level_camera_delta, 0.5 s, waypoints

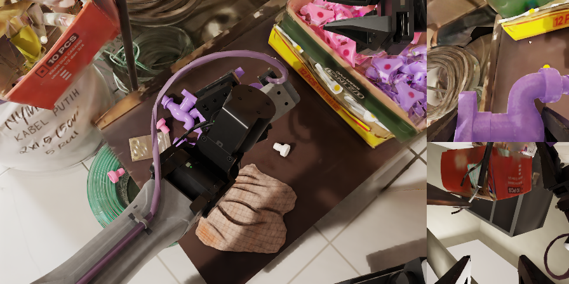R 167 441 319, -99 15 6, -3 20 -98, 34. L 53 584 270, 22 55 81, 60 58 -55, 57. Camera 753, 2 95 30, 100 -2 0

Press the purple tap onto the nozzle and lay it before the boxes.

R502501501502502497499 L546577516454517500459
